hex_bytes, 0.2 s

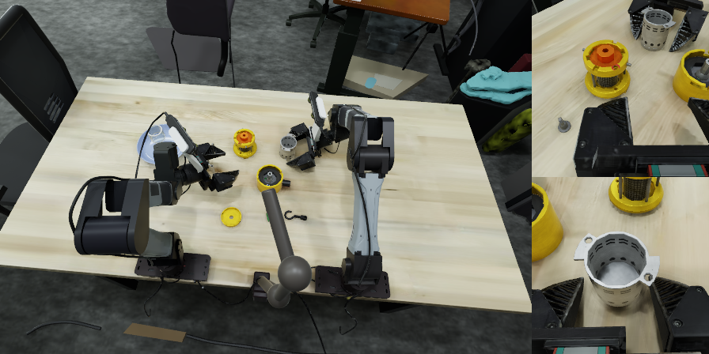R 95 834 583, -87 49 -8, -9 1 100, 78. L -98 755 488, 77 34 54, 58 0 -82, 74. Camera 846, 2 87 50, 100 -2 0

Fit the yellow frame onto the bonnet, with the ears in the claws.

80080B8027FC80380A26780080080080080080034E
